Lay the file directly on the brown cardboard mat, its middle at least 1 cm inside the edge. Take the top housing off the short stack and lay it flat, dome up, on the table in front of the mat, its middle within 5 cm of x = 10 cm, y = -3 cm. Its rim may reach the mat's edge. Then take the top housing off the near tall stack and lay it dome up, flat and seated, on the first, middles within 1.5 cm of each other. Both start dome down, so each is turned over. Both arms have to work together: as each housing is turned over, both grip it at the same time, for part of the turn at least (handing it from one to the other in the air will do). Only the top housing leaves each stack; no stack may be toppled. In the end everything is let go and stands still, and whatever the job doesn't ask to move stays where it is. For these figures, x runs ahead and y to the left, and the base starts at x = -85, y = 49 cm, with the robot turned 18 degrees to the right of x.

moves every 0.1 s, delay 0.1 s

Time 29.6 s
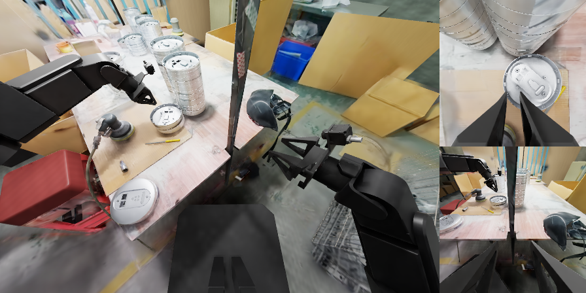C559 R536568292437531571575500567054e602592201 L428588360528592528566503425022e383532277

L502502511500497499500
L504501510500498498500
L504501509500498498500
L504501510
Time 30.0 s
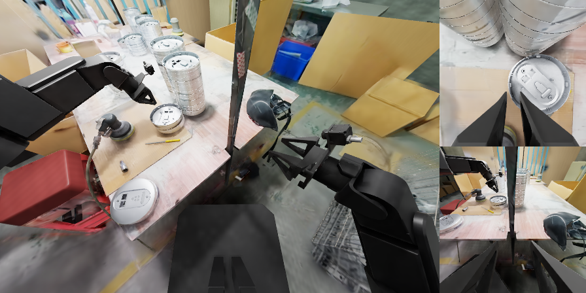C559 R536568292437531571575500567054e602592201 L426590363527592528569501428022e385533279

L504500509500498499500
L505499507
L507497505
L506497504
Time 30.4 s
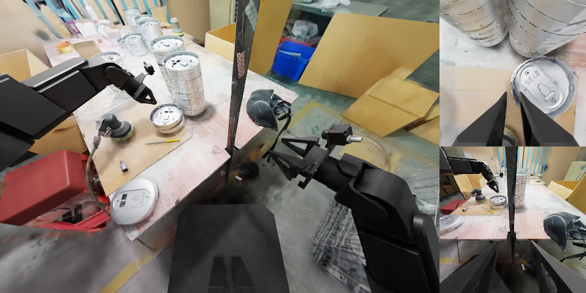C559 R536568292437531571575500567054e602592201 L426591365527592528571500430022e386534280

L507497504
L507496504
L508496504
L506497503
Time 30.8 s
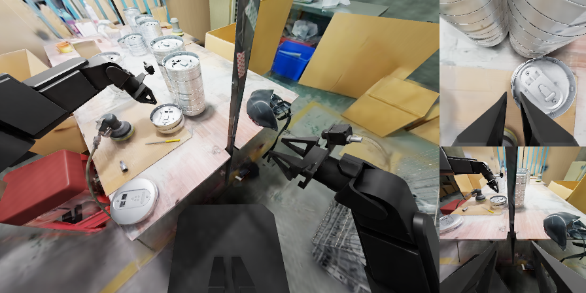C559 R536568292437531571575500567054e602592201 L426591365527592528571500430022e386534280

L503498501
hold
hold
L501507502
L502515503
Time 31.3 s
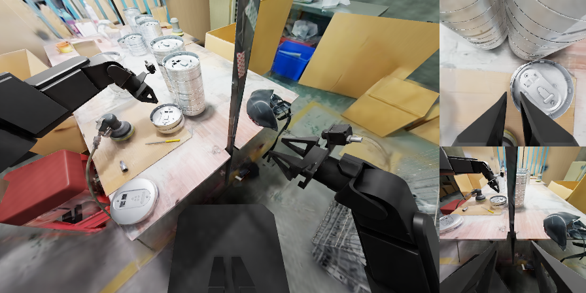C559 R536568292437531571575500567054e602592201 L427591366528592528571500429022e387534281

L501522502
L501523499
L499522496
L499518495
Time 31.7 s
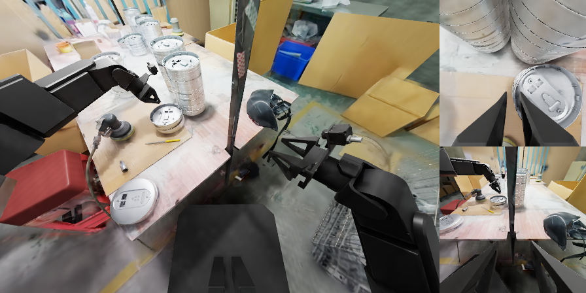C559 R536568292437531571575500567054e602592201 L428594368529591531571501430022e388535282

Re492505499 L499514497
Re490505499 L500514496
R502499503 L500515496
L500515495
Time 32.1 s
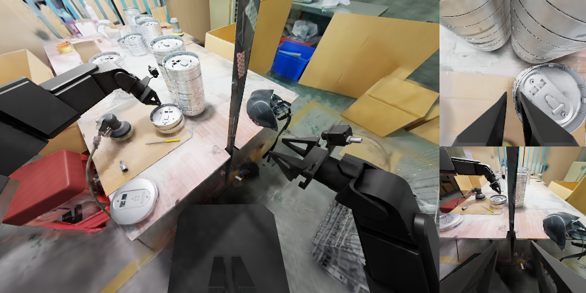C559 R536568292437531571574499567054e602593200 L428596369529591531572501430022e389536283

L500513495498501500495
L500511495498501500495
L499509496498500501493
L500509496498500501493
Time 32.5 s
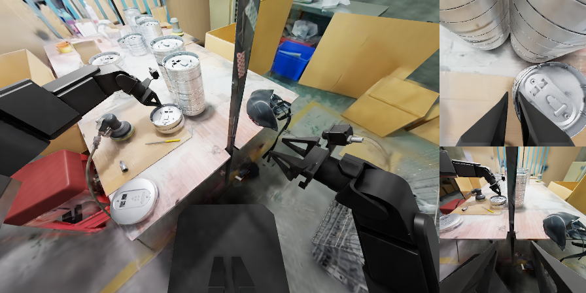C559 R536568292437531571575499567054e601593200 L428598369529591531571501430017e389537283

L501508496498501501493
L500507497498501500495
L499503499499500500495
L499502499500499500495
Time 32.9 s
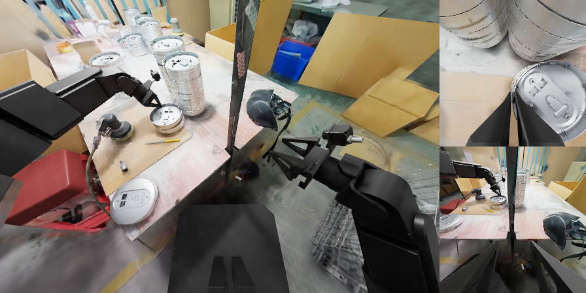C559 R536568292437531571575499567054e601593200 L428599368529591529570500429005e389537283

hold
L499501498
L498502498
L496488494500500500506
L494474489501500499500
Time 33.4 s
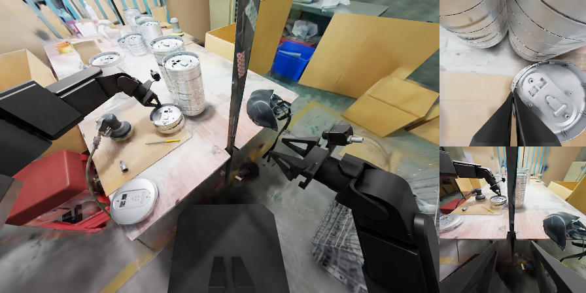C559 R536568292437531571575499567054e601593200 L428599368529591529571500429003e389537283

L496471491
Re492504498 L495469489506500497500
Re490505498 L503468485509499493500
L511470477513500490500
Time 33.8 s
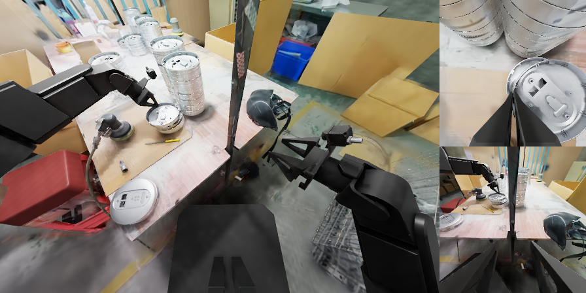C559 R536568292436531571574499567054e600594200 L428593363531590530571499430004e384536277

L515477472514500489500
L520482468514501489500e480505460
L522481468515502489500e482505461
R486502496499498502500 L521482471515501489500
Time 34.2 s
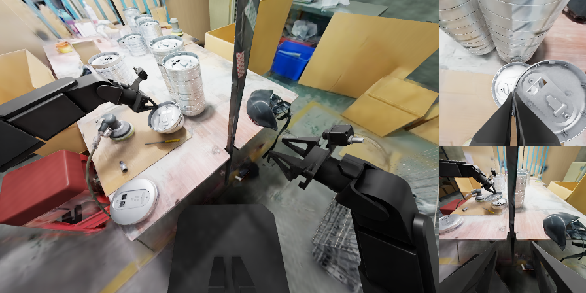C559 R536568292437530571575499567054e597595199 L434588353544577546573499431004e376536264

R472502492498497505500e465516498 L517482475513501491500
R465501491498496507500e457518496 L513484479511501493500
R463499491498496509500 L513484481511500493500
R462502489497496508500 L514485479511500492500
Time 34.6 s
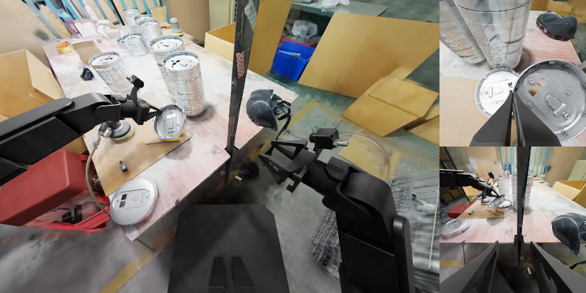C559 R527568290433528569573505569054e587599199 L441585343554562558573500432004e372537254

R464503489497496507500 L514485479511501492500
R463504488496496508500 L513485479511501493500
R463507487496496507500 L513484479511500492500
R463506487495496508500 L513485479510500493500
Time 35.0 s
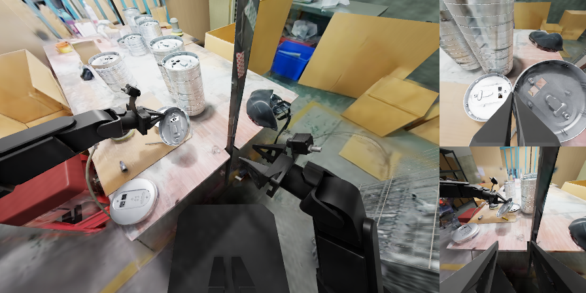C559 R514568287428522566569512572054e574602197 L446583336560546566574500433004e371537247

R463506487495496508500 L514486479511501493500
R462505488496495507500 L515484479512501491500
R463506487495495507500 L513487479510500492500
R478504492497497504500 L516486476511500491500
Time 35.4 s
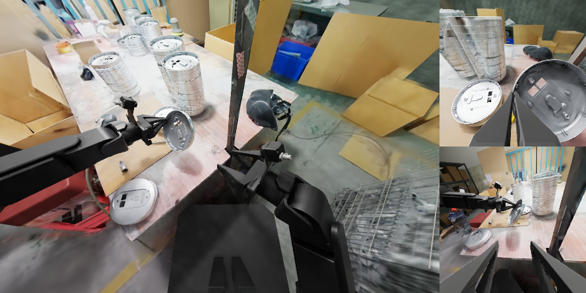C559 R501569283423517561563521574054e563603193 L451581328563529572575500434004e370538243

R491505495497499501500e509500501 L519484472514500489500
R497503497e517501505 L521486470513501489500
R496503494501497498500 L520489473510501490500
R498499497 L517489479509501492500e503516492
